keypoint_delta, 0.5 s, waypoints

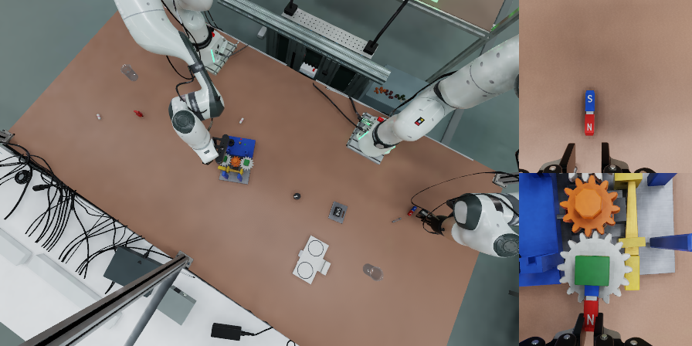R -225 888 260, 3 100 -2, -25 -1 -97, 12. L 729 886 -34, 18 97 18, 72 0 -70, 26. Camera 971, 0 98 19, 100 1 0

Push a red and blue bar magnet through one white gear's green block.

R520505490499499491505500513 L500500500
